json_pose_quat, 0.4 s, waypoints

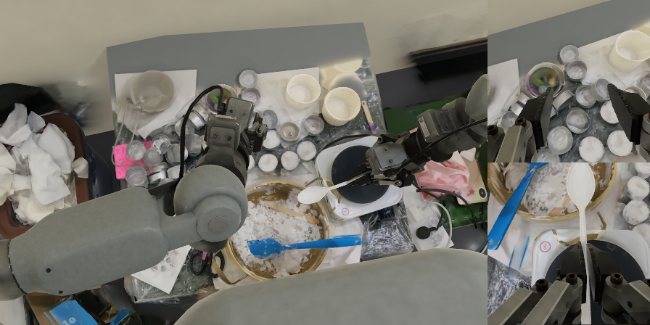R 271 -186 102, -8 58 -81, 99 13 -1, 8. L 413 -13 143, 61 -23 -76, -35 -94 0, 49. Camera 104 35 1059, 24 -4 -97, -17 -99 0
{"right": {"position": [0.271, -0.186, 0.102], "rotation": [0.235, -0.629, -0.714, -0.201], "gripper": 0.008}, "left": {"position": [0.413, -0.013, 0.143], "rotation": [0.061, 0.923, -0.166, 0.341], "gripper": 0.049}}

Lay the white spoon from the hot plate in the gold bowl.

{"right": {"position": [0.248, -0.115, 0.101], "rotation": [0.189, -0.701, -0.658, -0.203], "gripper": 0.000}, "left": {"rotation": [0.062, 0.924, -0.165, 0.341], "gripper": 0.050}}
